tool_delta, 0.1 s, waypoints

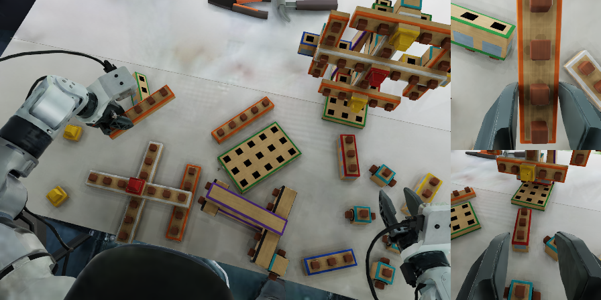R 287 544 142, -7 32 95, 100 1 7, 39. L -207 610 321, 36 90 23, 56 -1 -83, 31. Camera 687, 0 92 38, 100 0 0

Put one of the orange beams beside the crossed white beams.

R500501500500501498499 L473492508493495518469
